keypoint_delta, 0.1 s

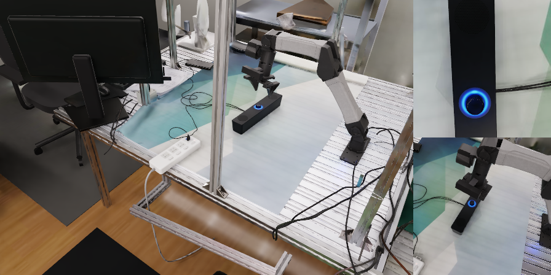R 253 793 1283, -17 97 -15, -71 -2 70, 74. Camera 914, 0 64 77, 100 0 0

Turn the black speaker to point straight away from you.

R495513499512498498510505496
